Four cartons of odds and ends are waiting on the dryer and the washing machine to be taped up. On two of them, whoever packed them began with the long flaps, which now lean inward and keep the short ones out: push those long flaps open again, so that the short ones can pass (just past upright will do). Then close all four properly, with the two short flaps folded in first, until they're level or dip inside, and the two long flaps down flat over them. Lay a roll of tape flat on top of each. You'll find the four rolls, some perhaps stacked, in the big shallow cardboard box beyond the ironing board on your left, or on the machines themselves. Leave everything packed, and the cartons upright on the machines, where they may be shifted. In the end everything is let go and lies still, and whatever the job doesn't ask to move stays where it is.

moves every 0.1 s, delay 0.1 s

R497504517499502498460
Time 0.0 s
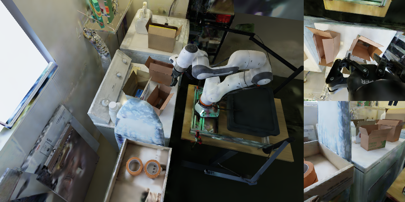C559 R537742437477597508487506401088e671693427

R494507534498503497460
R489512559497506495460
R485516578496507493460
R480517589496507492460
R477516593496507492460
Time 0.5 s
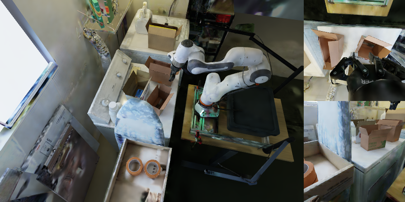C559 R536747455483598505480502402049e663688428

R475515595497507491460
R474515595497508491460
R475514594498508490469
R475514593498507490478
R477511581499506492487
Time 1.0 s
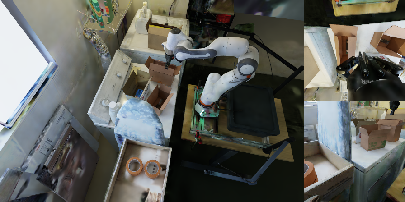C559 R531753483493600501469498405008e645679432

R480509570499504493500
R485504547500502495500
R489499528501500497500
R494495514
R497493507
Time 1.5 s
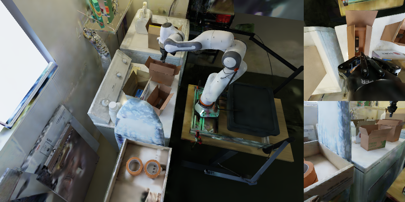C559 R525758503500600500463500407000e627675439

R500492504
R501493504
R502495503
R502497502
R503499501
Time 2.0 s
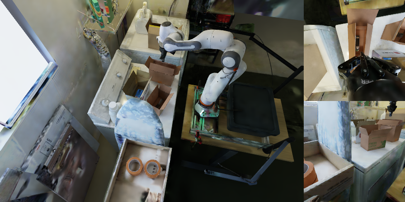C559 R524756504499600500465500406000e626674439

R502500501
hold
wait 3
R500514500
R500527500
R500539500
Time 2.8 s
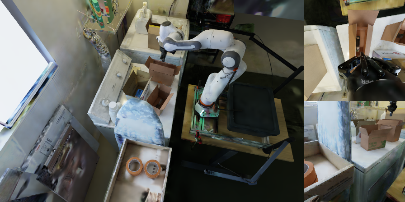C559 R525757504500600500465500406000e625674439

R498547501
R497536501501500502517
R497523500501500502517
R497510499501500503533
R496503498501500503524
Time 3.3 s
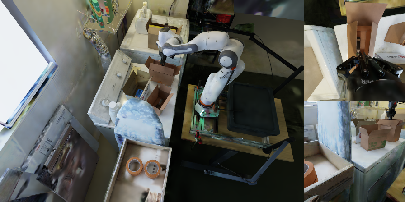C559 R526768504503600499465500406019e622674440

R495502496501500504536
R494502493501500504527
R493504490501500504538
R492506487501500504530
R492507486501501504534
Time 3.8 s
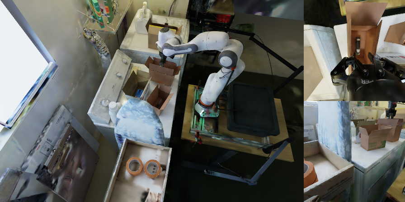C559 R525768503503600499466500406062e622674440

R492507486501501504526
R494506488501502504517
R494504490501502504508
R498503500500503504500
R502503510500503504500
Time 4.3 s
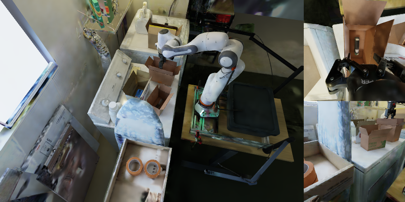C559 R524770501503600499467501406088e622674440

R505503518500503504500
R507502525501502504500
R504496521501501503500
R501490516501501503500
R498479512
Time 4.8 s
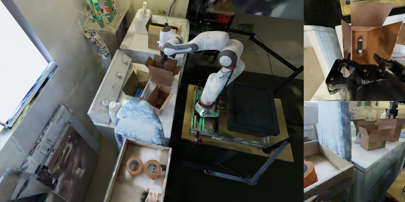C559 R528769508502600499465500407088e622674441

R499471511
R484475511
R468481511500500501495
R448489512500500500460
R432496512499500500460
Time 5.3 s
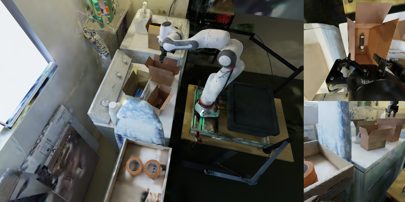C559 R523760513499600502465501406081e618675442

R421499512498500499460
R416500513497500499460
R416499514497501499460
R416498514497501500460
R426497513498501500460
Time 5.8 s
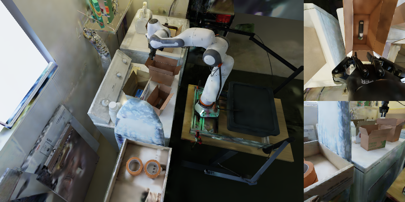C559 R498759518500600502465501406035e598679449

R435497510498501500465
R455498506498501500474
R471498502498501501483
R483498499498502501492
R489497497498502502500
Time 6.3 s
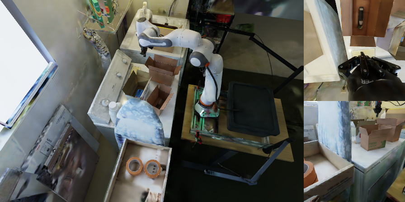C559 R483759521502600502466503406000e583685453

R492497495497502502500
R493498495497502502500
R495499496498502502500
R497501498
R498502499
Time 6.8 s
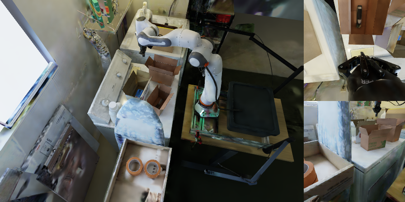C559 R482758520500600500465500406000e582686454

hold
hold
hold
hold
hold
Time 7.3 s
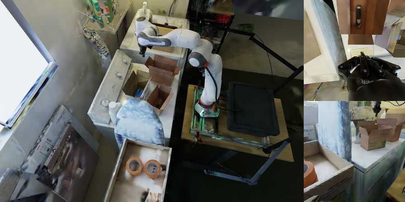C559 R481758520500600500464500407000e581686454

R499512501
R498525501
R498538501
R499546500
R513533493
R527516487
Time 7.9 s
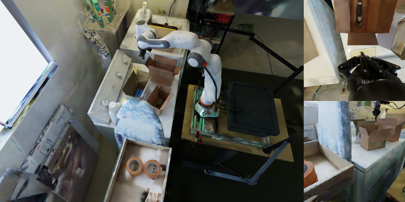C559 R481767521501600500464500407000e581686454

R540497481
R551484477
R559486474
R563495473
R559512475
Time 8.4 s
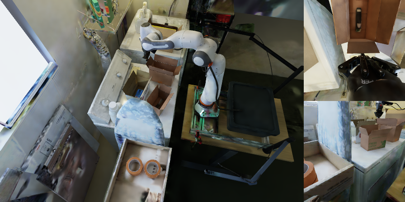C559 R493767516500600498463498407000e590681451

R553526477502498500500
R541530482502498500500
R531529486502498500500
R527508489503498500500
R527488490503498501500
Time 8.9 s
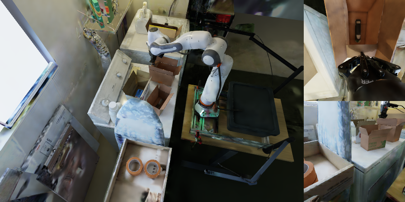C559 R505776511501600497463498407000e602677447

R542478485503498501500
R558476478503498501500
R576478471
R586480465
R591481462
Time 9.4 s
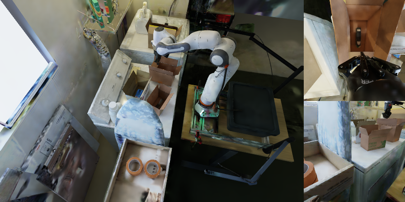C559 R519769507500600499463499407000e617675442

R592482461
R591483460
R589485461
R587488461503498500500
R586491462503498500500
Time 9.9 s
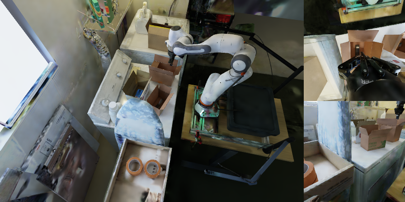C559 R545762497500600497463497407000e643678432

R574503468503498500500
R563514473504498501500
R543533482504497500500
R529548488503497500500
R514542494503496499500
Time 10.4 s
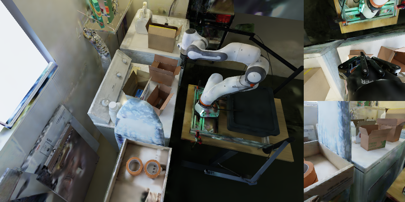C559 R567764487500600497462497408000e663689420

R503530501503496500500
R497516504503497500500
R495508507503497500500
R494506507503497500500
R494506507503497500500
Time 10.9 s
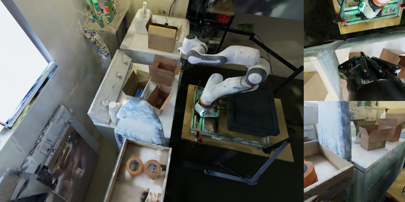C559 R566770487499600498462498407000e664690419

R491502508502497499500
R487499508502497499500
R475491513502497499500
R463485516502497499500
R452491520
